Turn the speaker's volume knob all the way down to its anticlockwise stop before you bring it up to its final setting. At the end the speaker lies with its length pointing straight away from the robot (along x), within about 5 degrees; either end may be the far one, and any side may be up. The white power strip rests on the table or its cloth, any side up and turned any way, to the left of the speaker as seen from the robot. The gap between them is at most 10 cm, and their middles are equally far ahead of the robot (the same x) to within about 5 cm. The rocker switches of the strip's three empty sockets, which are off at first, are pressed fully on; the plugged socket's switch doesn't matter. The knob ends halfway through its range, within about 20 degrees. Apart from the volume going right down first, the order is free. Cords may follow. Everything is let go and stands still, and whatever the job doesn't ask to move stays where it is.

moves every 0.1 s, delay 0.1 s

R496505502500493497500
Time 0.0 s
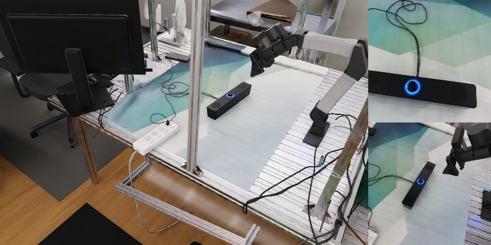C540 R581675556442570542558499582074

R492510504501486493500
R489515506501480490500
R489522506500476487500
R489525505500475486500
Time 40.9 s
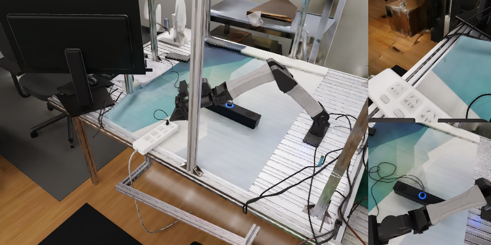C540 R482706504408540501502501600000

R492502487502495499500
R492500487502495500500
R492499487501495500500
R493501487501495500500
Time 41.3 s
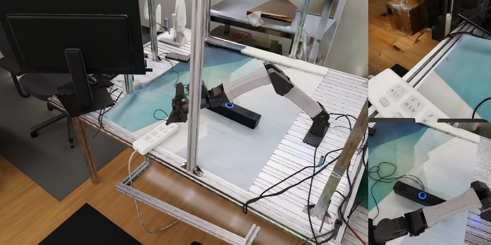C540 R479707503408540501501501600000

R495501488501495499500
R498501489502495499500
R500500489502495499500
R501498489501495500500
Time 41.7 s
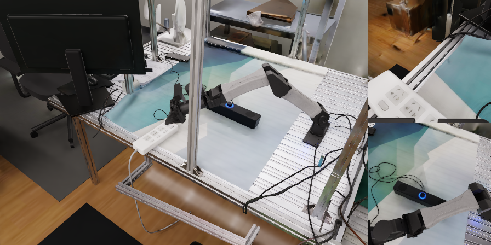C540 R477708503408540501501501600000

R501498489501495500500
R501498489501495499500
R501498490501496500500
R500497493501497500500
R500498497
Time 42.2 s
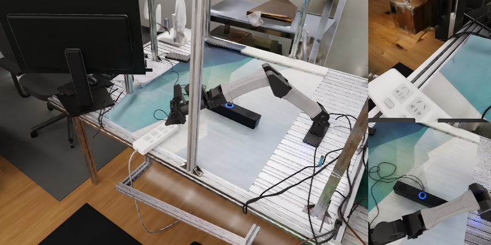C540 R477708500409541498498500600000

R499498500
R500498502
R500499502
hold
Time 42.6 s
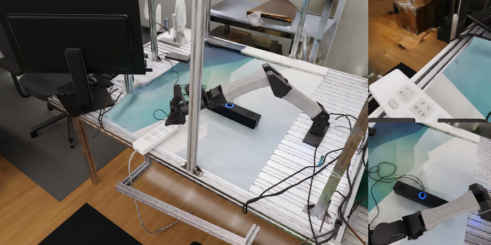C540 R477708500409540497497500600000

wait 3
R492502501
R483504500
R478510499
R479518499
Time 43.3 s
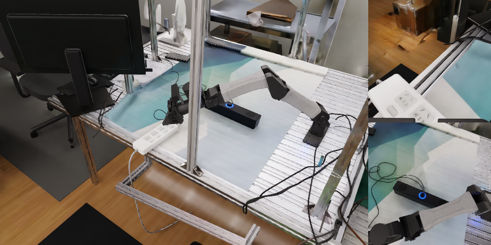C540 R473707499408540497497500600000

R485526500
R489529500
R497534500
R502539500
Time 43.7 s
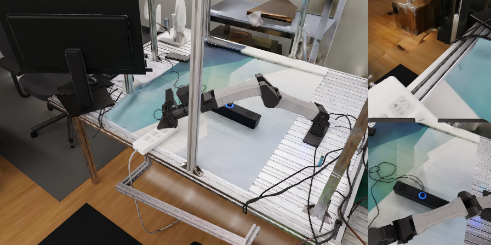C540 R468714499408540497497500600000

R507545500
R512557501500500496500
R522553502500500494500
R533552504501500490500
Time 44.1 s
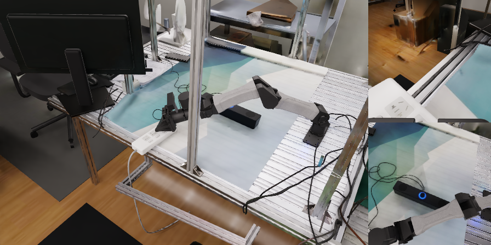C540 R466716499404529497497500600000

R547551506501500486500
R556550509501501485500
R560550510501500485500
R562549511501500486500
